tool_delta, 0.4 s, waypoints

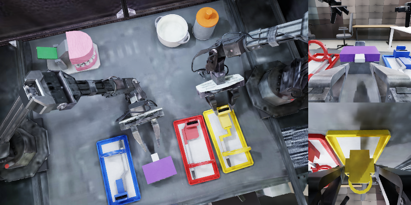R 231 826 182, 21 70 -68, 96 -1 28, 44. L -13 829 58, 33 4 -94, -94 1 -33, 37. Camera 887, 0 97 24, 100 1 0

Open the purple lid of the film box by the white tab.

R517500517500500500456 L499501528500500500501
